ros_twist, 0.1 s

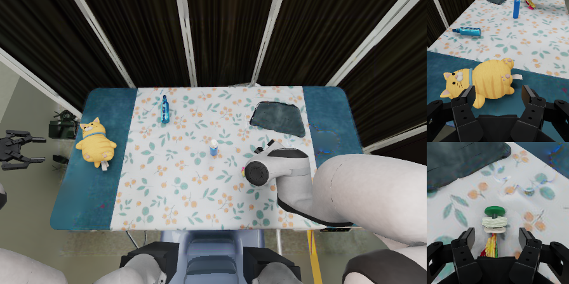R 462 -243 54, 39 -39 -83, -69 -72 1, 62. L 411 624 192, 24 -75 -62, -95 -30 -1, 65. Camera 217 -5 854, 36 2 -93, 5 -100 0

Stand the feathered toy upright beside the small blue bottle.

right_twist: {linear: {x: 0.034, y: -0.035, z: -0.084}, angular: {x: 0.00, y: 0.00, z: 0.00}}
right_gripper: {position: 0.062}
left_twist: {linear: {x: 0.000, y: 0.000, z: 0.000}, angular: {x: 0.00, y: 0.00, z: 0.00}}
left_gripper: {position: 0.065}
